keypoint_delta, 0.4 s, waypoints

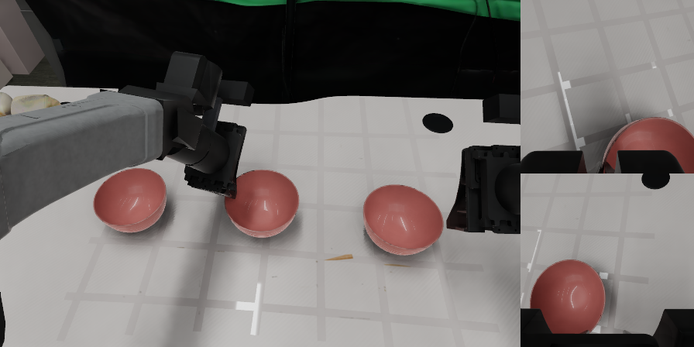R 264 439 267, -14 81 57, 99 14 4, 37. L -65 479 357, 32 85 43, 92 -15 -37, 3. Camera 535, -3 77 64, 100 4 0

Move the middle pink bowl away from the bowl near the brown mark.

R492526528504501497495500497 L500505500495503500504501497
